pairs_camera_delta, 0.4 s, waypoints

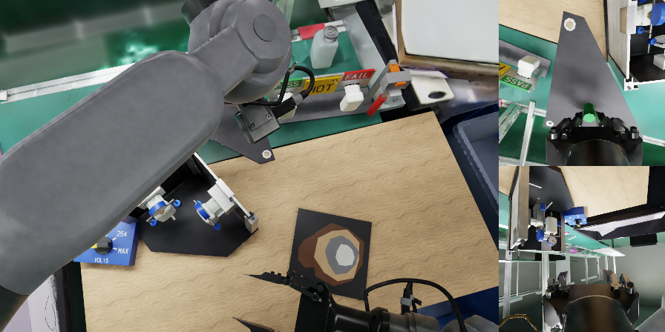R -6 192 464, -94 -14 32, -23 93 -28, 59. L -73 -129 588, -22 -7 97, -84 53 -15, 21. Camera 768, 0 -29 -96

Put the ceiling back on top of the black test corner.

R: grip=+1 | L: position x=-46 y=+114 z=-54 rotation rx=+0.2 ry=-5.5 rz=-17.2 grip=-21
